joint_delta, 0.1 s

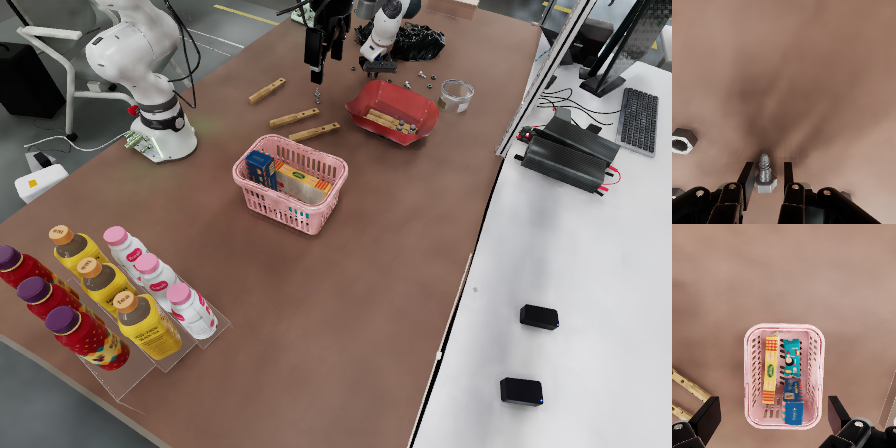R joints -1 1 -1 -90 0 90 -5, 557 -542 461, -1 0 -100, 6 -100 0, 91. L joints -20 37 -24 -108 24 116 3, 405 209 21, -20 35 -91, -88 -47 2, 29. Camera 847 -1137 852, -22 55 -80, 89 45 6

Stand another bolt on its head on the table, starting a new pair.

R500500500500500500500501 L489522508525511494486501
